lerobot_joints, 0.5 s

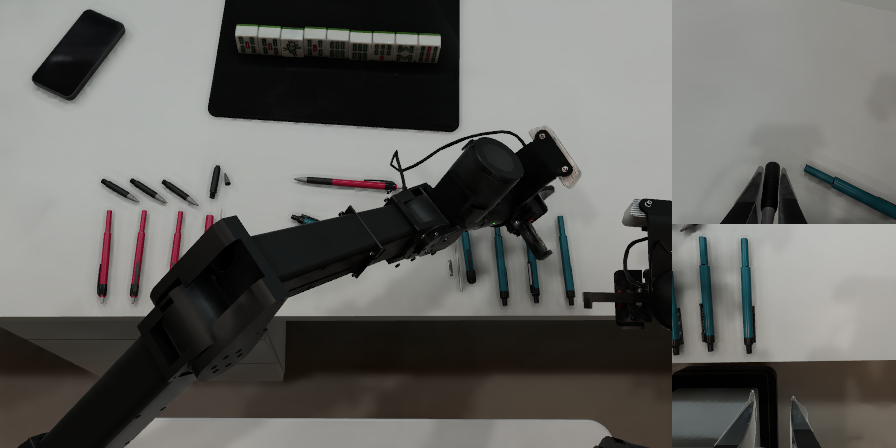R joints -15 61 45 -57 -5 -14, 209 -344 105, 29 1 -96, -1 -100 -1, 23. L joints -56 143 109 3 5 6, 363 -264 65, 38 -76 -52, -89 -45 0, 10. Camera 0 1 850, 37 0 -93, 0 -100 0
{"right_j1.pos": -14.7, "right_j2.pos": 61.5, "right_j3.pos": 45.3, "right_j4.pos": -57.4, "right_j5.pos": -4.9, "right_j6.pos": -14.1, "right_grip.pos": 26, "left_j1.pos": -56.1, "left_j2.pos": 142.8, "left_j3.pos": 108.7, "left_j4.pos": 2.8, "left_j5.pos": 5.5, "left_j6.pos": 5.6, "left_grip.pos": 11}

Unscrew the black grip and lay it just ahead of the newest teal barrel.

{"right_j1.pos": -14.3, "right_j2.pos": 61.6, "right_j3.pos": 45.6, "right_j4.pos": -58.9, "right_j5.pos": -3.7, "right_j6.pos": -32.0, "right_grip.pos": 27, "left_j1.pos": -57.7, "left_j2.pos": 154.5, "left_j3.pos": 124.8, "left_j4.pos": 0.3, "left_j5.pos": -1.1, "left_j6.pos": 2.0, "left_grip.pos": 0}
